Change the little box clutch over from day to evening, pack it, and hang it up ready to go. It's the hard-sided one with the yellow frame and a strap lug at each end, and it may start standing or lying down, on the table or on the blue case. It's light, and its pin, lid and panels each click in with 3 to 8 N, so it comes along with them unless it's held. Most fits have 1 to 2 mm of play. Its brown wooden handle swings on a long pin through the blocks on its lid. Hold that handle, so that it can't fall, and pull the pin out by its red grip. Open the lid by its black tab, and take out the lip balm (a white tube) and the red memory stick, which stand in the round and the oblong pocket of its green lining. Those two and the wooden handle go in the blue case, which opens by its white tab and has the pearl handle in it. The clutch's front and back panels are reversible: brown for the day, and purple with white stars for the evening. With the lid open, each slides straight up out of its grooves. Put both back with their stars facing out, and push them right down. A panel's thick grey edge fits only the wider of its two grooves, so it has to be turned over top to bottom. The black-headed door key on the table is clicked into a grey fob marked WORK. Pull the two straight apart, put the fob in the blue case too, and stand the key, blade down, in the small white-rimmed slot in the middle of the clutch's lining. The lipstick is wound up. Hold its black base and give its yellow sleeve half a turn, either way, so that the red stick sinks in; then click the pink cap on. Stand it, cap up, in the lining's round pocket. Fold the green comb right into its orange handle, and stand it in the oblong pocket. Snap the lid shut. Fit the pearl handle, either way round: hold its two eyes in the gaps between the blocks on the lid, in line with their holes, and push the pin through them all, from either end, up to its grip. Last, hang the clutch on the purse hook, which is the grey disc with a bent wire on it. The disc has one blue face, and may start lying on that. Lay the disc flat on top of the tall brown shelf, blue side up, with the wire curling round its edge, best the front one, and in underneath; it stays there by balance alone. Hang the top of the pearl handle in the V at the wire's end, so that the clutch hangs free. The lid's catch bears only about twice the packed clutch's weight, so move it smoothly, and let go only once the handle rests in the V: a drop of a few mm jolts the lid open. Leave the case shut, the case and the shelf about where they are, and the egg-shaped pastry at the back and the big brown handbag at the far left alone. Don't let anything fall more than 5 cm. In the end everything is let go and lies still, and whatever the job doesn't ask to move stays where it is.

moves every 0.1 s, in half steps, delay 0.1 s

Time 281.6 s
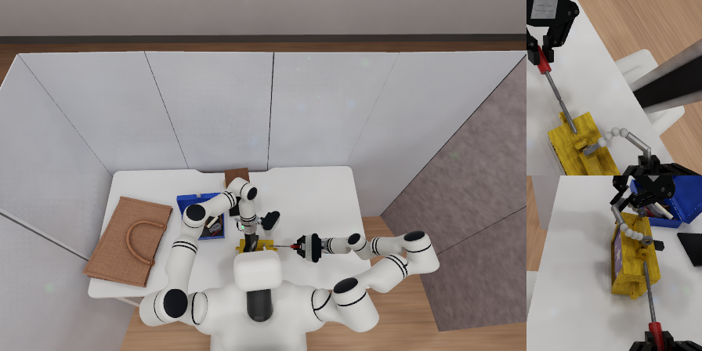C561 R542824347445580522501474596014e617715316 L499816335507590458456465417008e456723337

R489498500 L500504500
R494500499 L501500498
hold
L501502498
L501506498
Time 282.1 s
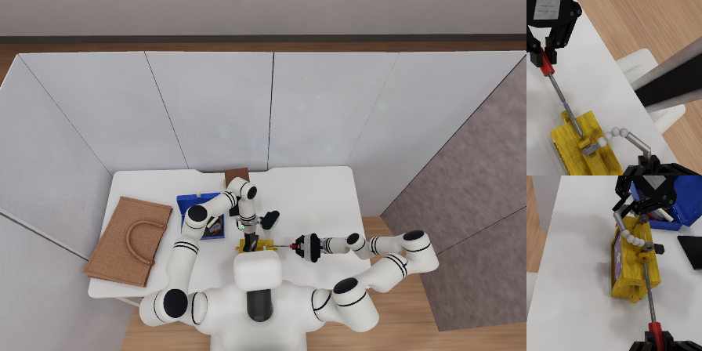C561 R541824347444580522501473596014e617715316 L499816336508590458455465418008e457724337

L501508498
L499508497
L499504497
hold
hold
